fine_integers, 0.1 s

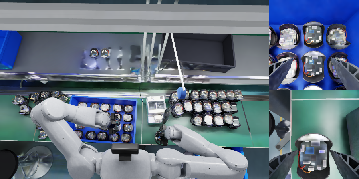R 156 -217 47, 1 23 -97, 100 -1 1, 66. L 219 101 78, -2 -36 -93, -100 3 0, 79. Camera 71 -45 1254, 35 2 -94, 2 -100 -1
15645,-21726,4692,-21080,-20944,-2520,6561,21860,10089,7824,19824,-20478,3654,7930

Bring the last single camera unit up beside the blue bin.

15520,-20176,4120,-21001,-21031,-2511,4950,21823,9213,8962,19835,-20501,3632,7954
